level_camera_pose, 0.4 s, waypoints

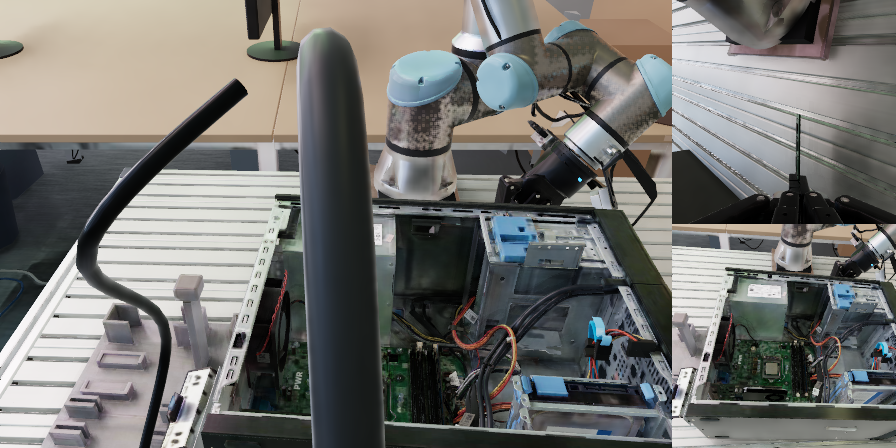R 244 519 713, -63 77 -11, 76 64 13, 3. Camera 567, 0 57 82, 100 0 0
R561630428437577489576564513003

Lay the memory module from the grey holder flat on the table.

R561631429437577489576564514000
